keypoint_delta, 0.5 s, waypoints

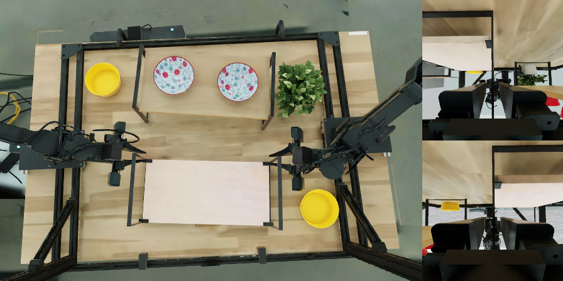R 182 931 122, -91 41 3, -4 -1 -100, 20. L -217 914 131, 90 44 -4, 4 -1 100, 19. Camera 1029, -1 98 19, 100 1 0

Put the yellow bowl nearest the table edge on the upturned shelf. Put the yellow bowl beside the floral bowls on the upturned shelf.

R516493500500501503500501494 L475488501499504505498505496
